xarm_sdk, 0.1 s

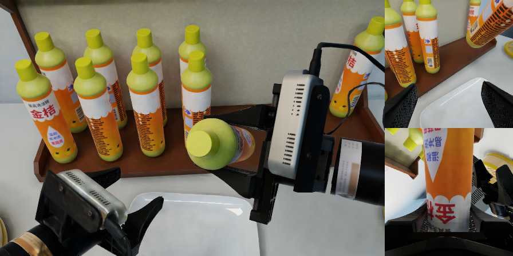R 261 12 273, 41 89 -18, -71 20 -67, 45. L 269 118 165, 75 -60 -28, -62 -78 0, 76. Camera 22 32 550, 69 0 -72, -1 -100 -1
right.set_servo_cartesian([261.5, 12.3, 272.8, -104.8, 46.0, -35.7])
right.set_gripper_position(387)
left.set_servo_cartesian([269.5, 118.5, 165.3, 179.8, -73.9, -38.3])
left.set_gripper_position(652)

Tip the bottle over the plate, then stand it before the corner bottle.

right.set_servo_cartesian([262.1, 12.7, 271.7, -100.7, 14.0, -29.1])
right.set_gripper_position(0)
left.set_servo_cartesian([285.5, 149.8, 159.1, 179.3, -72.2, -28.3])
left.set_gripper_position(665)
